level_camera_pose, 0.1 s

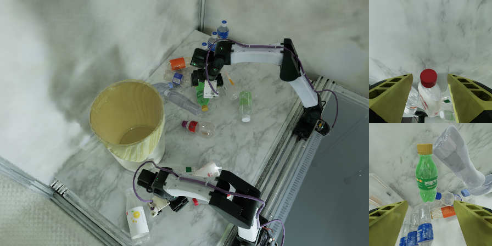R 85 915 744, -18 96 20, -98 -16 -10, 82. L -43 989 256, 12 99 10, -61 -1 79, 61. Camera 1029, -1 86 51, 100 1 0
R521729436482596520402484490082 L489747314512599510439499579061

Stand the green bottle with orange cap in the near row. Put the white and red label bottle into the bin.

R523730434484597517401486491082 L490750314514599510439500579060
